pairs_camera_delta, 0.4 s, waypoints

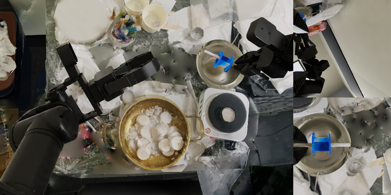R 252 -85 880, -43 6 90, 38 -89 24, 7. L 20 -87 743, 89 -46 -1, 14 30 -94, 72. Camera 877, 17 -19 -97

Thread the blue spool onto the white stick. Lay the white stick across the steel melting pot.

R: position x=-3 y=+3 z=+15 rotation rx=-0.1 ry=+0.1 rz=-0.2 grip=-7 | L: position x=+0 y=+0 z=+0 rotation rx=+0.0 ry=+0.0 rz=+0.1 grip=+1
